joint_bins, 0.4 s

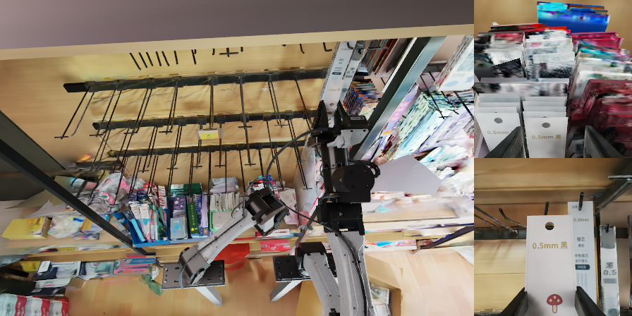R joints -1 38 54 11 0 0, 244 -195 1015, 89 -1 46, -1 -100 0, 33. L joints -55 173 79 49 -46 -38, 362 -112 261, 87 2 -49, 4 -100 2, 43. Camera -159 31 1420, 56 -1 -83, -6 -100 -2

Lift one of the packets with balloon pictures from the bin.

128 128 128 128 128 128 74 128 127 127 129 128 128 108
